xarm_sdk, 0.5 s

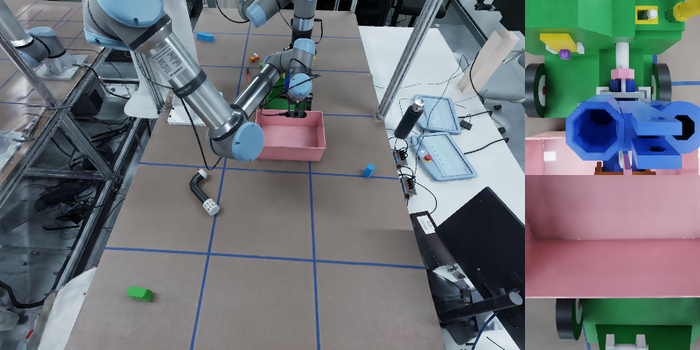R 513 -139 205, 2 68 -73, -100 2 0, 49. L 512 -102 335, 0 1 -100, 100 -2 0, 14. Camera 420 -1132 1012, -3 57 -82, 100 5 0
right.set_servo_cartesian([512.5, -138.7, 204.8, 180.0, 42.8, -91.4])
right.set_gripper_position(473)
left.set_servo_cartesian([512.3, -102.3, 334.7, 180.0, -0.5, 89.0])
left.set_gripper_position(139)

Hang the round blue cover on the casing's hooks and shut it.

right.set_servo_cartesian([512.6, -138.7, 204.8, 180.0, 42.9, -91.4])
right.set_gripper_position(82)
left.set_servo_cartesian([513.4, -100.0, 325.8, 179.9, -0.7, 89.1])
left.set_gripper_position(2)
